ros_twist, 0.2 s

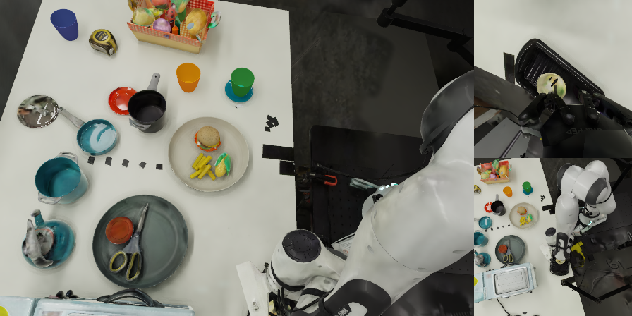R 310 244 40, -9 29 -95, 29 -91 -31, 45. Camera 548 233 963, -11 -38 -92, -99 -6 15

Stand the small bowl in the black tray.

twist: {linear: {x: -0.001, y: -0.038, z: 0.126}, angular: {x: 0.00, y: 0.00, z: 0.00}}
gripper: {position: 0.045}
